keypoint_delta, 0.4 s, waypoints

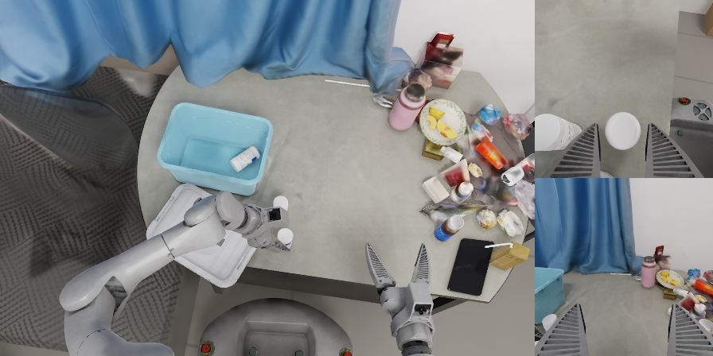R 317 1079 294, 2 34 94, 100 1 -3, 119. L 69 1302 383, 50 86 6, 10 1 -100, 68. Camera 1375, 2 92 40, 100 -2 0

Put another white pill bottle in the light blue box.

R500500500504500500495500500 L503508500497499534503500465
